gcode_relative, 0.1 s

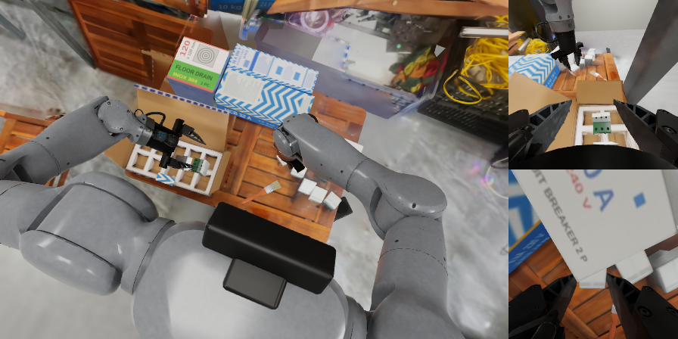R 338 14 40, 0 0 -100, -58 -82 0, 41. L 221 252 142, 11 -77 -62, -99 -9 -6, 70. Camera 71 18 1021, 19 7 -98, 38 -92 1

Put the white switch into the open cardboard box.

T1 G91 G1 X-0.4 Y-0.1 Z2.8 A0.0 B0.0 C0.0 S0.0
T2 G91 G1 X1.4 Y-4.6 Z2.7 A-1.3 B-0.4 C-0.4 S70.2
